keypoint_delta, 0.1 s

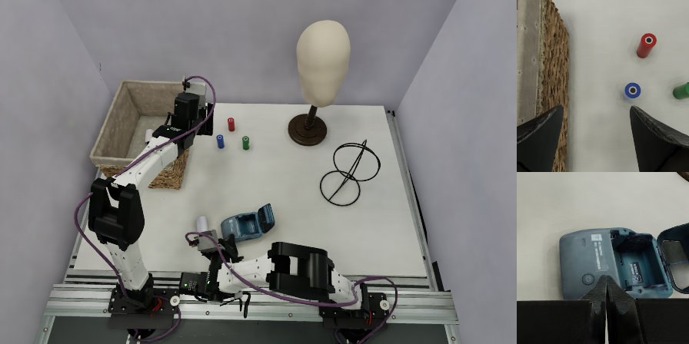R -82 934 320, 5 20 98, 89 -45 4, 0. L -193 805 669, 4 51 86, 99 6 -9, 62. Camera 991, 0 86 51, 100 0 0

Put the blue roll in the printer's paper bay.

R503517498502524492501524494 L515540498511462517501466518
